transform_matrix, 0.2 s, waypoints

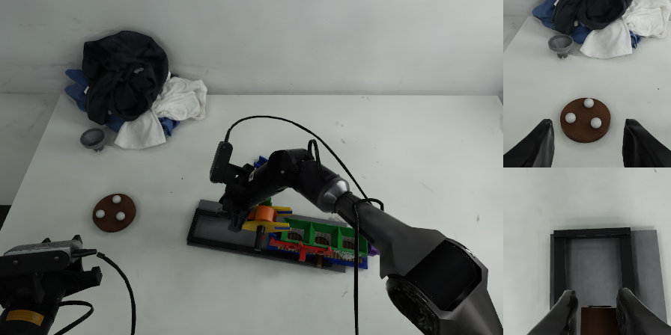R 371 81 126, 11 54 -84, 98 -19 1, 20. L 233 319 256, 91 13 -40, 12 -99 -4, 38. Camera 18 25 774, 57 0 -82, 0 -100 0
right matrix: 0.157 0.981 0.111 0.371 0.820 -0.192 0.539 0.081 0.550 0.006 -0.835 0.126; gripper: 0.020
left matrix: 0.401 0.122 0.908 0.233 0.017 -0.992 0.126 0.319 0.916 -0.036 -0.400 0.256; gripper: 0.038

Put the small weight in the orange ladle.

right matrix: 0.158 0.982 0.106 0.370 0.826 -0.190 0.530 0.076 0.541 0.004 -0.841 0.125; gripper: 0.009
left gripper: 0.039
